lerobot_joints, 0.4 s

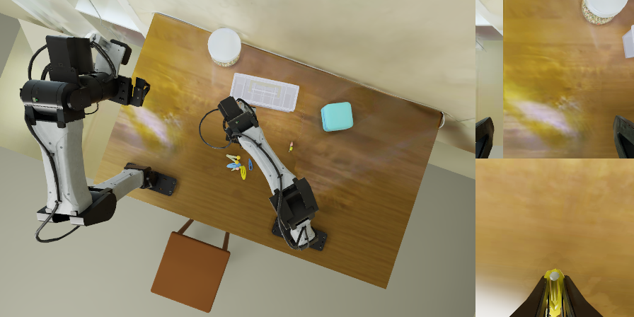R joints 50 125 100 -65 0 41, 266 24 45, 1 0 -100, 16 -99 0, 14. L joints 13 77 98 -85 7 11, 271 345 308, 46 0 -89, 2 -100 1, 98. Camera 157 -3 942, 3 2 -100, 34 -94 -1
{"right_j1.pos": 50.4, "right_j2.pos": 125.2, "right_j3.pos": 99.7, "right_j4.pos": -64.6, "right_j5.pos": 0.4, "right_j6.pos": 41.4, "right_grip.pos": 14, "left_j1.pos": 13.5, "left_j2.pos": 76.5, "left_j3.pos": 98.1, "left_j4.pos": -84.7, "left_j5.pos": 6.6, "left_j6.pos": 11.0, "left_grip.pos": 100}

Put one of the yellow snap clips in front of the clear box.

{"right_j1.pos": 49.1, "right_j2.pos": 125.5, "right_j3.pos": 99.6, "right_j4.pos": -63.5, "right_j5.pos": 1.3, "right_j6.pos": 41.0, "right_grip.pos": 11, "left_j1.pos": 13.5, "left_j2.pos": 76.5, "left_j3.pos": 98.1, "left_j4.pos": -84.7, "left_j5.pos": 6.6, "left_j6.pos": 11.0, "left_grip.pos": 100}
